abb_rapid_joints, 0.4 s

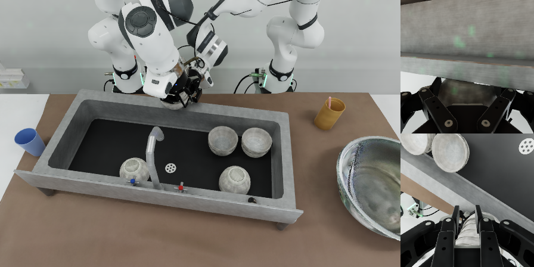R joints 51 7 -27 -95 22 94 2, 470 -75 281, -23 25 -94, 31 -90 -31, 26. L joints -29 13 -46 -140 135 112 27, 348 -127 135, 87 -48 -10, 48 88 -1, 86. Camera 1046 -44 895, -58 2 -81, 1 100 2
T_ROB_R: MoveAbsJ [51.0,6.6,-27.3,-95.2,21.6,94.2,1.8], vmax, fine, tool0;
T_ROB_R: g_MoveTo 25.8;
T_ROB_L: MoveAbsJ [-28.7,12.6,-45.5,-140.4,134.8,111.9,27.1], vmax, fine, tool0;
T_ROB_L: g_MoveTo 85.5;

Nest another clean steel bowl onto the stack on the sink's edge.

T_ROB_R: MoveAbsJ [50.8,15.7,-26.1,-90.1,25.1,97.1,-2.9], vmax, fine, tool0;
T_ROB_R: g_MoveTo 26.5;
T_ROB_L: g_MoveTo 81.6;
